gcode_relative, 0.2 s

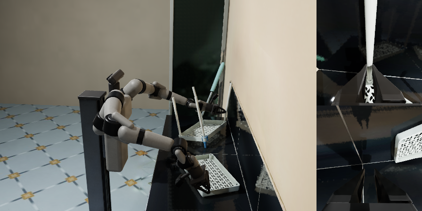R 541 -392 124, 52 8 -85, 1 99 11, 25. L 653 518 142, 97 6 -22, 9 -99 11, 13. Base. Camera 500 -1552 925, -14 93 -34, 99 15 0

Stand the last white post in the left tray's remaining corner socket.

T1 G91 G1 X0.0 Y0.0 Z0.0 A0.0 B0.0 C0.0 S25.0
T2 G91 G1 X-0.1 Y1.2 Z-0.1 A0.3 B-3.2 C0.5 S0.0
